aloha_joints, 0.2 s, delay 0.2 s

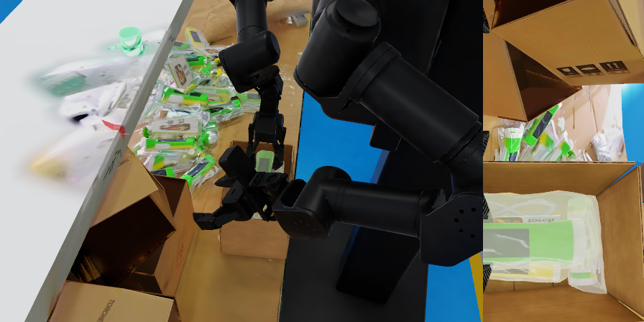R joints -65 -8 107 -113 -84 68 -30, 144 72 175, -3 21 -98, 98 18 1, 40. L joints 70 23 13 -140 20 12 2, 239 277 256, 81 -13 -58, -16 -99 0, 95. Camera -46 796 1082, 21 -61 -76, -94 -33 0
[1.214, 0.400, 0.226, -2.450, 0.357, 0.215, 0.033, 1.00, -1.142, -0.146, 1.865, -1.977, -1.460, 1.189, -0.527, 0.42]

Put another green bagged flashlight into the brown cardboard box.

[1.214, 0.400, 0.226, -2.450, 0.357, 0.215, 0.033, 1.00, -1.036, -0.140, 1.941, -1.862, -1.210, 1.125, -0.377, 0.00]
